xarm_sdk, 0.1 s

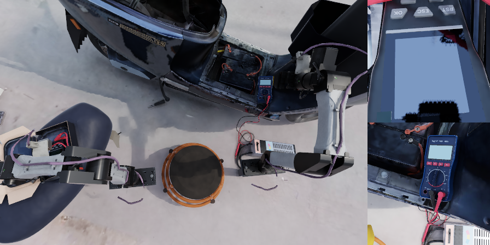R 303 -363 253, 51 -5 -86, -8 -100 1, 84. L 80 597 86, 31 2 -95, 22 -98 5, 76. Camera -84 137 953, 32 -8 -94, -9 -99 6
right.set_servo_cartesian([303.0, -363.0, 252.6, 179.4, -30.9, -4.6])
right.set_gripper_position(757)
left.set_servo_cartesian([79.6, 597.4, 85.8, 177.2, -17.7, 13.3])
left.set_gripper_position(683)

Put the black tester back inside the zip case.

right.set_servo_cartesian([302.9, -362.8, 252.6, 179.4, -30.9, -4.5])
right.set_gripper_position(764)
left.set_servo_cartesian([93.1, 606.6, 76.8, 178.1, -20.0, 12.1])
left.set_gripper_position(507)
